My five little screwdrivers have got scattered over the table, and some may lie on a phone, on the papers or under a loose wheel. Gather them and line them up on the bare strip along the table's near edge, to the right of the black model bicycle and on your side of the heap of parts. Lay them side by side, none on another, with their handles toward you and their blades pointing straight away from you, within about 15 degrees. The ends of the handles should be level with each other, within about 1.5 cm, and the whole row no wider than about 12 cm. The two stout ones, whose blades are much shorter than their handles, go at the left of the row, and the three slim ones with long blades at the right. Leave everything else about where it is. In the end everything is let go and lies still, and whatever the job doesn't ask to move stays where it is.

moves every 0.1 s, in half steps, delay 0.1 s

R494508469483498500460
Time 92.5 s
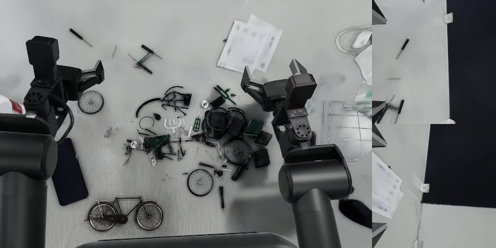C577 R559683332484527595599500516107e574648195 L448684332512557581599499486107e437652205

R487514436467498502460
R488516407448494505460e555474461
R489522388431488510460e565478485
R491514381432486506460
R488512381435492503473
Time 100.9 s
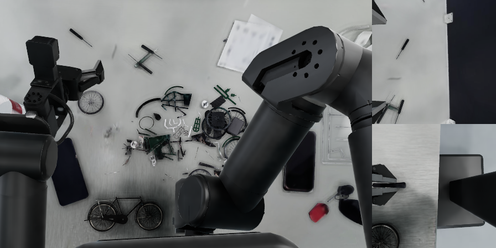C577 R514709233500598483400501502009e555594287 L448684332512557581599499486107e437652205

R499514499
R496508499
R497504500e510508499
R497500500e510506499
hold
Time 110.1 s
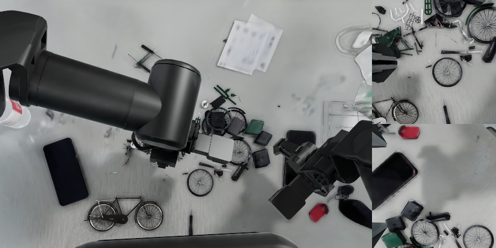C577 R573694266500600500431500572106e626573250 L500697271494599484471483406007e441599285

L553500412486578483494
L554500410486578480494
L553500412486578480494e537514494
L556500412487578479494e513558484
L561524400483572475494
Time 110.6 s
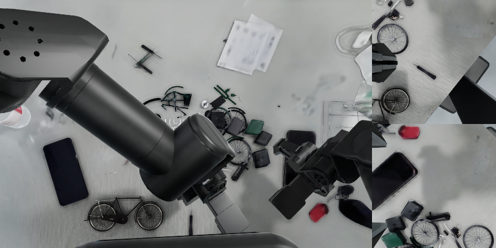C577 R573694266500600500431500572106e626573250 L515697249496597476413484453007e454595286

L564542400483572472494
L546556425489554480494e501614448
L536558440490536485494e498604445
L521542467493516493494
L508528489
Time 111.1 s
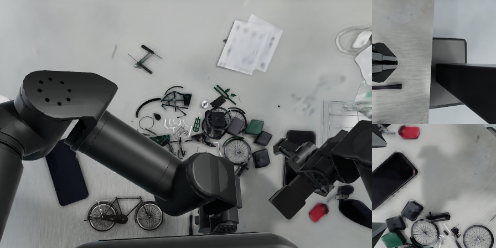C577 R573694266500600500431500572106e626573250 L526709230498594466400499503007e454618276

L506516500e486534477
L501512499e479538473
L504504496
L506500500
L504498501
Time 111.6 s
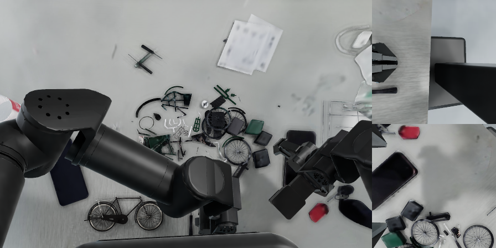C577 R573694266500600500431500572106e626573250 L527711230498594466400499503007e453624272

L504498501
L504498501
L504498501
L504498501
L504498501
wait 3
L500500500499500499514
L500500500499500499508
L499500501500500500505
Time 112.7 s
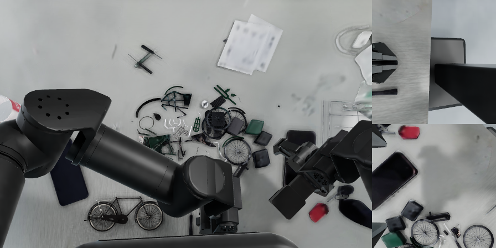C577 R573694266500600500431500572106e626573250 L527711230499594466400500503015e453624272

hold
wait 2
L499482501
L500464500
L489460523497484503500e456508496
L476464544493466507500e431514491
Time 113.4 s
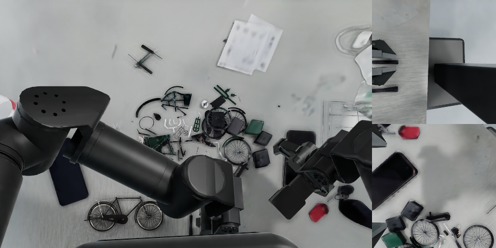C577 R573694266500600500431500572106e626573250 L527707230498594466400499502015e450623273

L462460567485448510509
L455448580479440513509
L450464594482436519506
L456478594486436523500
L460490589490434527500
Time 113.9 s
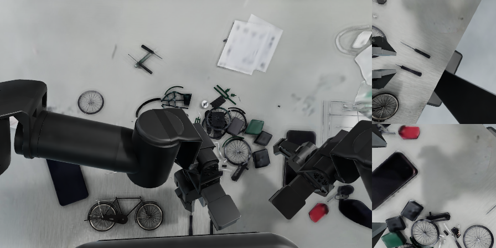C577 R573694266500600500431500572106e626573250 L516697249505589454412482456022e432623271

L461496588492432528500e477506489
L464500585495432531500e494508492
L467500585497430534500
L474498581503430537500
L478498579506430537500
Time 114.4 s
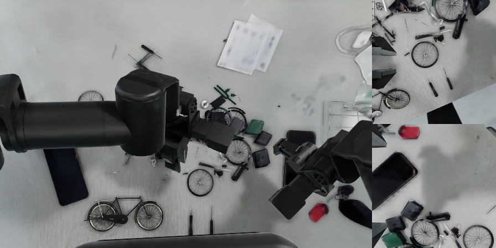C577 R573694266500600500431500572106e626573250 L505697272508589455464461416022e429623270

L482498578507428535500
L482502584507428532500
L493500544509456520500
L492498542512450523500e529408565
L482492572519428532500e540408562
